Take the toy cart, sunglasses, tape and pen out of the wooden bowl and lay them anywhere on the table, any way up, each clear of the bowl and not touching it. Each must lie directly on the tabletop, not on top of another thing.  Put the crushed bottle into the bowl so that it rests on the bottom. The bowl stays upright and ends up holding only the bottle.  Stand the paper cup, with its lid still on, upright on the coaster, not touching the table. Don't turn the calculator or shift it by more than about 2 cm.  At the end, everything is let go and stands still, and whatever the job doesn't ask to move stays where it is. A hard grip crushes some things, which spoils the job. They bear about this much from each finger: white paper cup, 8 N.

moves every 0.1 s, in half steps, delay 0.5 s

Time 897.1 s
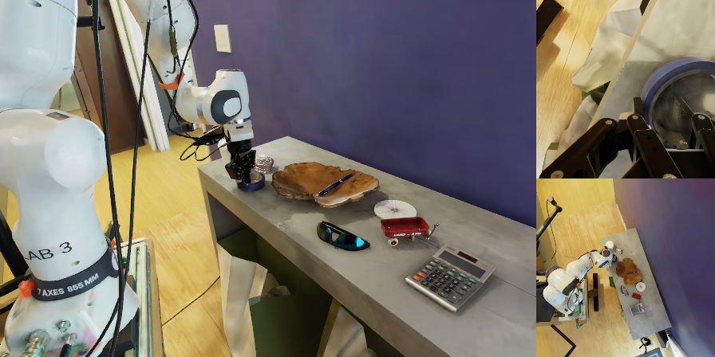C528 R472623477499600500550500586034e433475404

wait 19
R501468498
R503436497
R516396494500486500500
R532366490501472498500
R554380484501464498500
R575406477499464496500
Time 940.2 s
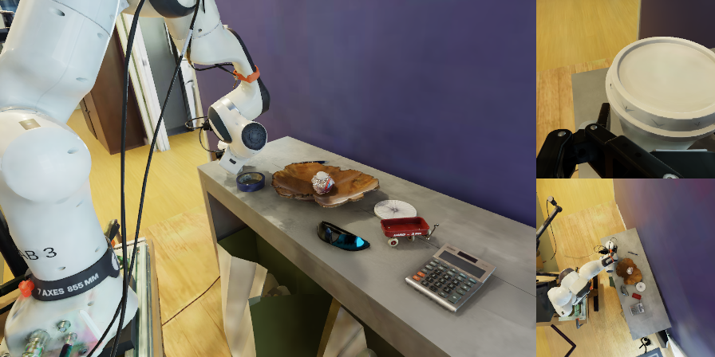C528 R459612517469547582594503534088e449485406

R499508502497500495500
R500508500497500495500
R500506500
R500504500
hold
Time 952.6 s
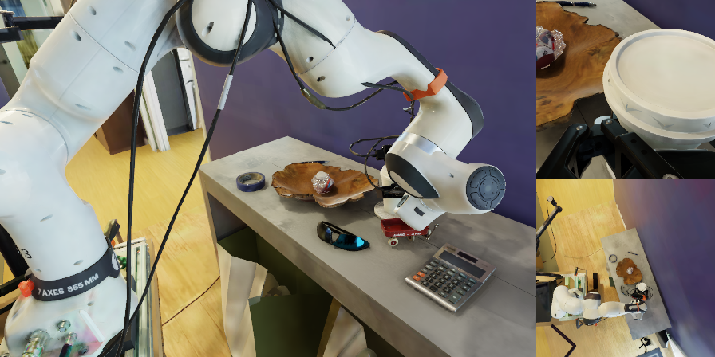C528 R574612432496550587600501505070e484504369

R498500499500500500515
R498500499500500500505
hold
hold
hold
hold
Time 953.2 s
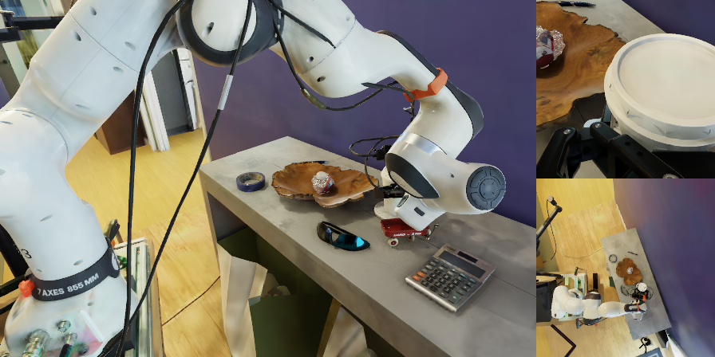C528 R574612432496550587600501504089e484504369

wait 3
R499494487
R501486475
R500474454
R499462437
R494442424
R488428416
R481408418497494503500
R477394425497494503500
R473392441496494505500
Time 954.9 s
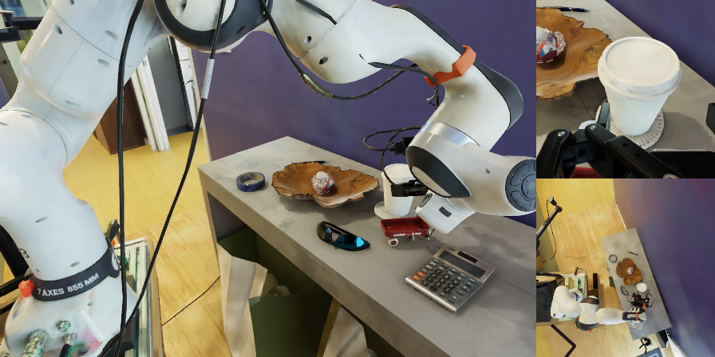C528 R579597414499548587600497503088e482497362

R471496494495496509500
R474494495496496507500
R478490496496496505500
R486490496
R492492498
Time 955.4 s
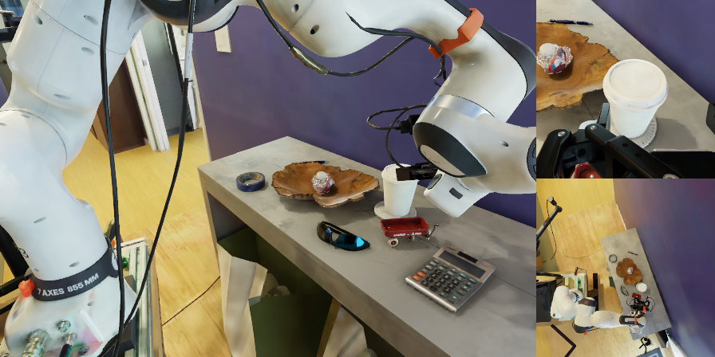C528 R578589411499548588600497503088e479491360

R496498499
hold
R501504502
R502504501
R504504501
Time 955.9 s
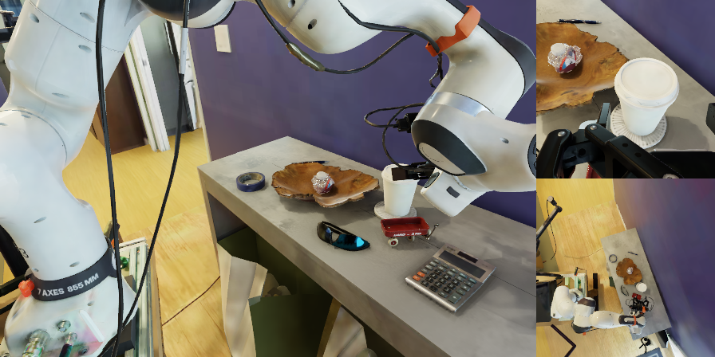C528 R575588410496549587600500505088e478490360

R504502499
R504502499
R504502499
R504502501
R504502501
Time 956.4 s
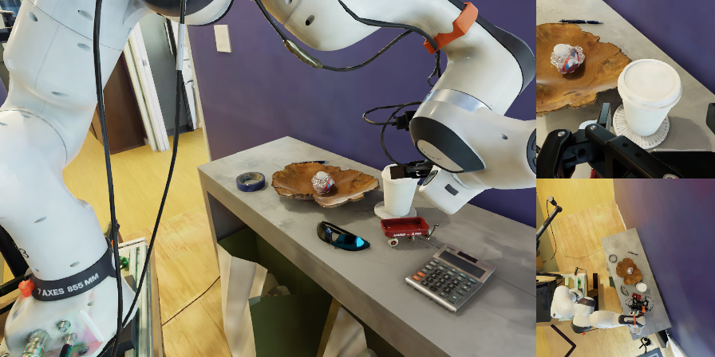C528 R575588410495550587600501505088e477489360

R504502501
R504502501
R504502501
R504502501
R504502501
R504502501
R504502501
R504502501
R504502501
R504502501
R504500501
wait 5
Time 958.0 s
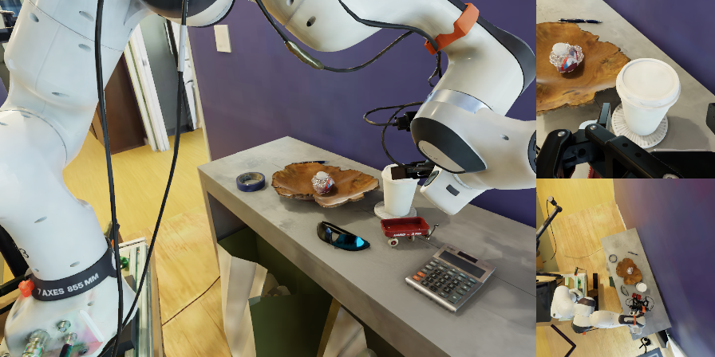C528 R575588410495550587600500505088e477490360

done
